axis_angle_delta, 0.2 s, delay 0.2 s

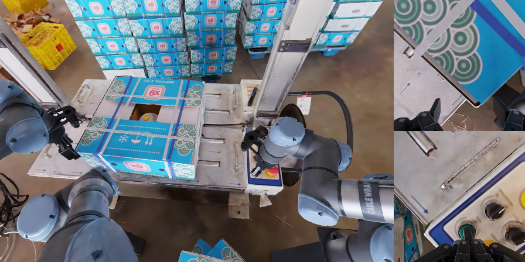R 257 -187 66, 9 1 -100, 77 -64 7, 0. L 242 515 159, 5 0 -100, -73 -68 -4, 78. Camera -78 1 789, 57 8 -82, 9 -100 -3

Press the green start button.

right position: 0.0 -0.1 -0.4; rotation: -0.98 0.13 0.16 0.2; gripper: 0.0
left position: 0.0 0.0 0.0; gripper: 7.8
